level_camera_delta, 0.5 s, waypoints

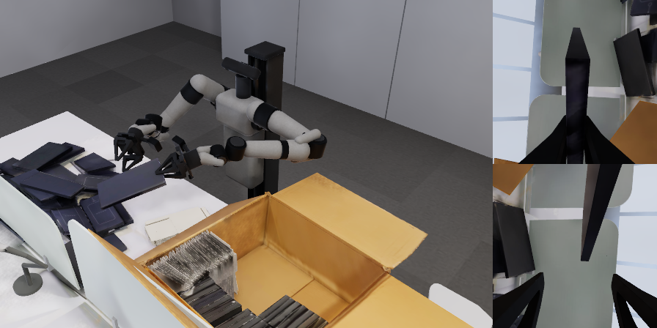R -409 949 1390, -24 33 -91, -20 -94 -29, 58. L -270 927 1304, -92 30 -25, 22 93 29, 13. Base. Camera 1263, 0 56 83, 100 0 0

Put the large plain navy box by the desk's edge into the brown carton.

R407568652518477510502 L664418452512490470495 B500500500
